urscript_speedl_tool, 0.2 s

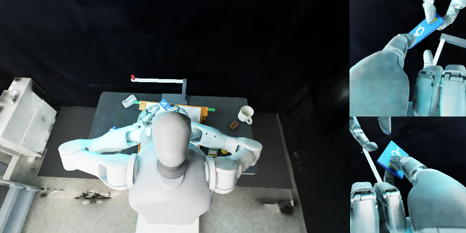R -39 993 603, -89 -32 32, -1 -69 -72, 1, tips -39 -91 193, -39 -98 192, -24 -78 97, -3 -79 92, 16 -86 81. L -91 995 594, 87 -29 39, -10 69 72, 27, tips -45 80 194, -44 117 194, -24 80 99, -4 81 93, 14 86 82. Camera 1281, 1 88 47, 100 -1 0

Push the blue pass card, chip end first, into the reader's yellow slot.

speedl(in_tool([0.000, 0.000, 0.000, 0.00, 0.00, 0.00]), a=5) # right
rq_move(255) # right
set_thumb([0.000, 0.000, 0.000]) # right
set_index([0.000, 0.000, 0.000]) # right
set_middle([0.000, 0.000, 0.000]) # right
set_ring([0.000, 0.000, 0.000]) # right
set_little([0.000, 0.000, 0.000]) # right
speedl(in_tool([0.000, 0.000, 0.000, 0.00, 0.00, 0.00]), a=5) # left
rq_move(183) # left
set_thumb([0.000, 0.000, 0.000]) # left
set_index([0.000, 0.000, 0.000]) # left
set_middle([0.000, 0.000, 0.000]) # left
set_ring([0.000, 0.000, 0.000]) # left
set_little([0.000, 0.000, 0.000]) # left
